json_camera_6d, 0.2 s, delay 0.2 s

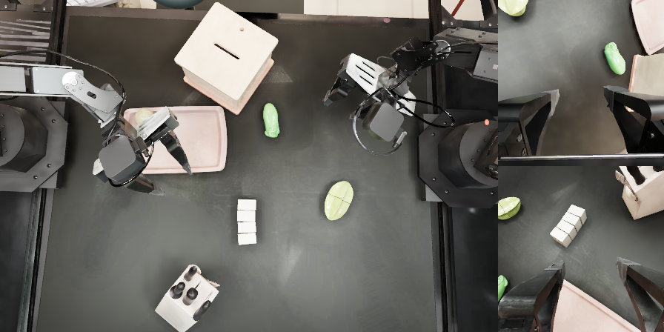R -128 24 611, 54 65 53, -79 61 6, 53. L 179 -111 685, -46 26 85, -84 -44 -32, 53. Camera 766, 1 -14 -99
{"right": {"position": [-0.128, 0.024, 0.611], "rotation": [0.283, 0.455, -0.845, -0.790, 0.610, 0.064], "gripper": 0.053}, "left": {"position": [0.179, -0.111, 0.685], "rotation": [-0.293, 0.857, -0.423, -0.839, -0.443, -0.317], "gripper": 0.053}}

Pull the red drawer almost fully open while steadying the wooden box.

{"right": {"position": [-0.140, -0.094, 0.609], "rotation": [0.718, 0.251, -0.649, -0.443, 0.884, -0.147], "gripper": 0.053}, "left": {"position": [0.117, -0.194, 0.648], "rotation": [-0.685, 0.515, -0.515, -0.557, -0.826, -0.086], "gripper": 0.053}}
